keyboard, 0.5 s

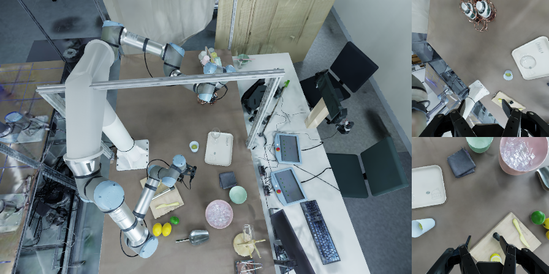R -156 1571 486, 0 100 0, -28 0 -96, 71. L -28 1260 950, -59 80 -5, 67 46 -59, 88. Camera 1770, 0 89 46, 100 0 0

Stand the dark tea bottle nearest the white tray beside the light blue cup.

R> d1 f1 w1 L> x1
